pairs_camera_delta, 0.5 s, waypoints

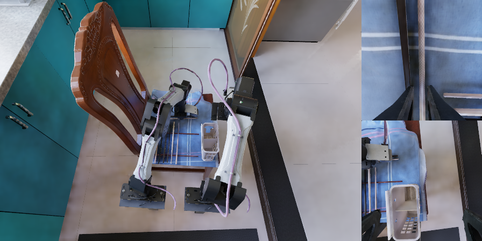R 190 -27 776, 4 4 100, 100 7 -4, 90. L 3 -21 1101, 5 50 86, -1 86 -50, 15. Camera 970, 0 -50 -87

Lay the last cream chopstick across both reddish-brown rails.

R: position x=+0 y=+0 z=+0 | L: position x=-1 y=+4 z=+3 rotation rx=-0.2 ry=-0.2 rz=+0.4 grip=-1
